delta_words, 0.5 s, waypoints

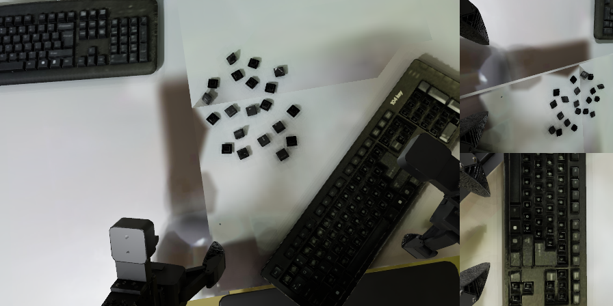R 255 836 117, -14 98 11, 61 -1 79, 92. L -121 822 78, 19 80 57, 98 -16 -12, 92. Camera 865, -6 96 26, 100 7 0

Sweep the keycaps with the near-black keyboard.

R left 2 down 18 away 4 tipnear 1 tipleft 1 L left 6 up 2 away 10 cw 4 tipleft 1
